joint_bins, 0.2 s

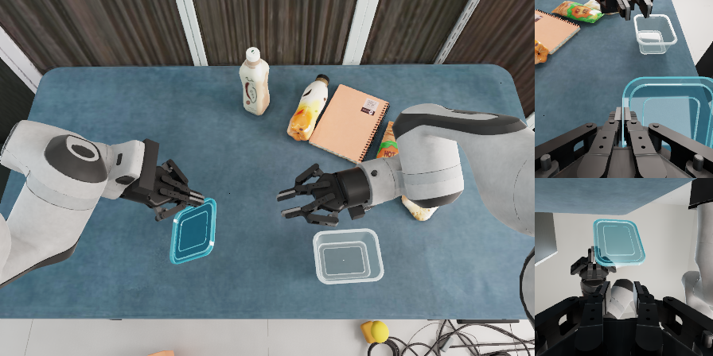R joints -27 35 23 -120 63 90 -15, 457 -41 180, -28 96 0, -96 -28 0, 27. L joints 9 5 -4 -138 -56 123 88, 471 151 161, 1 -70 -72, -100 -3 2, 2. Camera 198 -20 873, 41 3 -91, 3 -100 -2

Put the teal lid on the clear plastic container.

128 128 128 128 128 128 128 80 130 132 128 127 105 108 142 1
